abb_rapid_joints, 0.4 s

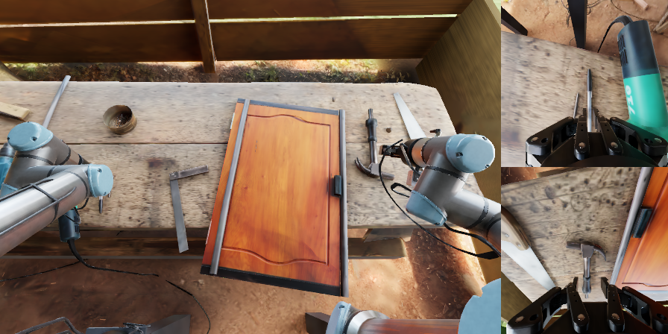R joints 62 -84 129 -164 -81 -17, 554 -459 137, 49 -8 -87, 16 99 0, 49. L joints 92 -71 119 -138 -90 -9, 496 508 22, 0 1 -100, -19 98 1, 16. Camera 173 1 820, 44 -2 -90, -1 -100 1
T_ROB_R: MoveAbsJ [61.7,-83.9,129.2,-163.9,-80.7,-16.7], vmax, fine, tool0;
T_ROB_R: g_MoveTo 48.8;
T_ROB_L: MoveAbsJ [91.5,-71.2,119.0,-137.8,-89.9,-9.4], vmax, fine, tool0;
T_ROB_L: g_MoveTo 16.4;

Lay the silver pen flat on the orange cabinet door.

T_ROB_R: g_MoveTo 48.5;
T_ROB_L: MoveAbsJ [91.5,-70.7,119.6,-138.9,-89.9,-9.9], vmax, fine, tool0;
T_ROB_L: g_MoveTo 0.0;
